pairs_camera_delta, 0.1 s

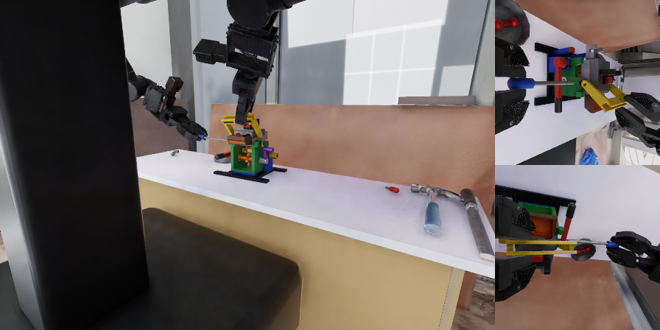R -8 -138 728, -8 47 88, 32 -82 47, 21. L -165 -96 893, 74 61 -29, -51 22 -83, 16. Camera 231, 0 -97 -25

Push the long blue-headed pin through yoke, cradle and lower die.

R: position x=+2 y=+3 z=+0 rotation rx=+0.2 ry=+0.1 rz=-0.1 grip=-21 | L: position x=+0 y=+0 z=+0 rotation rx=+0.0 ry=-0.1 rz=-0.1 grip=-16
